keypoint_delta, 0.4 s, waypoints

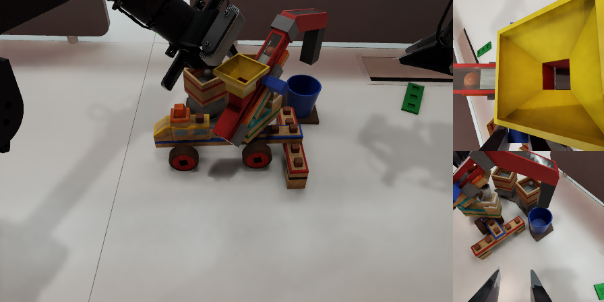R 269 302 466, -64 62 45, 58 2 81, 26. L 18 348 499, 74 67 3, -50 59 -64, 16. Camera 533, 2 74 68, 100 -2 0

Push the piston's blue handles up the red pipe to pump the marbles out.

R499498500500503495505503502 L504486510512486519496503498
